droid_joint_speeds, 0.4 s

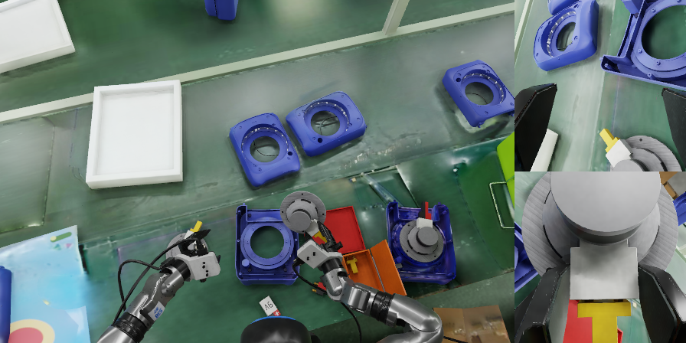R joints -48 -69 63 -29 43 20 -39, 340 -124 160, 92 24 -30, 38 -68 63, 38. L joints -71 102 -72 -28 -44 2 -14, 304 130 205, 61 -59 -53, -76 -26 -59, 68. Camera 47 34 1167, 42 -2 -91, -6 -100 0

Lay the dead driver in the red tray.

[0.13, -0.20, -0.21, 0.09, 0.74, -0.11, 0.15, 1.00, -0.16, -0.02, 0.10, 0.14, -0.67, 0.47, -0.24, 0.17]
